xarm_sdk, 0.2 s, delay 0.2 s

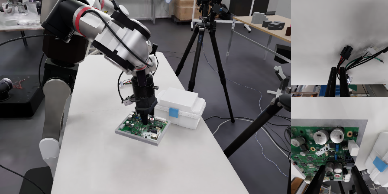R 270 -250 154, 14 -9 -99, 55 84 0, 61. L 275 370 36, -34 0 -94, 0 -100 0, 6. Camera 124 -1061 749, 14 85 -51, 99 -16 0
right.set_servo_cartesian([269.6, -249.5, 154.1, -179.9, 9.7, 146.7])
right.set_gripper_position(590)
left.set_servo_cartesian([275.0, 369.9, 35.9, -179.7, 19.8, 0.4])
left.set_gripper_position(54)

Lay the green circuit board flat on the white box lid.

right.set_servo_cartesian([272.1, -249.8, 180.7, -180.1, 10.0, 146.6])
right.set_gripper_position(393)
left.set_servo_cartesian([265.6, 360.7, 37.2, -180.0, 22.7, 0.0])
left.set_gripper_position(0)
